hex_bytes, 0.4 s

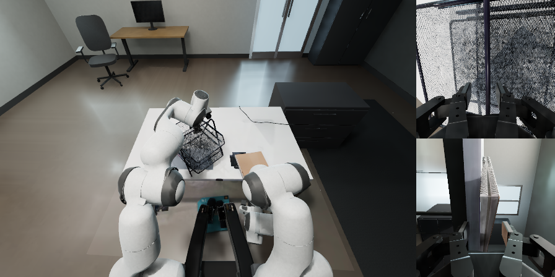R 267 995 511, 18 -2 98, -2 -100 -1, 47. L -119 753 780, -23 94 25, 59 34 -74, 36. Camera 1003, -2 73 68, 100 3 0

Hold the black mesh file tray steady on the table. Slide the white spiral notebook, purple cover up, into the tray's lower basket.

7F77FC8298097F9801EA58047FF839800800800FFF
